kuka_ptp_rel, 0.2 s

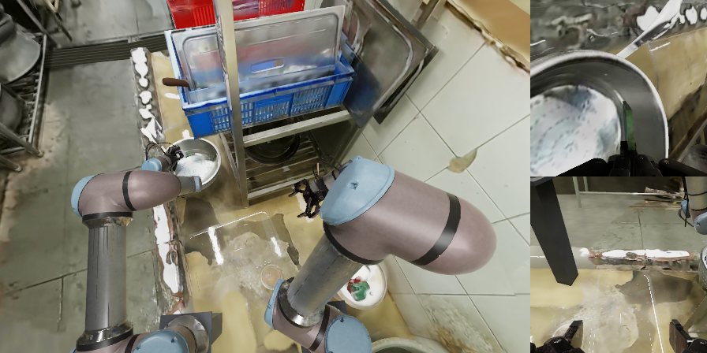R joints 59 -64 120 -109 -61 33, 428 -179 523, -19 68 -70, 96 27 0, 87. L joints 95 -12 76 -194 -96 99, 822 389 309, 64 -7 -77, 76 -8 64, 2. Camera 123 -8 1427, 44 -6 -89, -7 -100 3

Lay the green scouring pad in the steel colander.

R: GRIP(87.6)
L: PTP_REL {A1 -0.06, A2 1.54, A3 -1.46, A4 -0.09, A5 0.04, A6 -0.05}
L: GRIP(0.0)
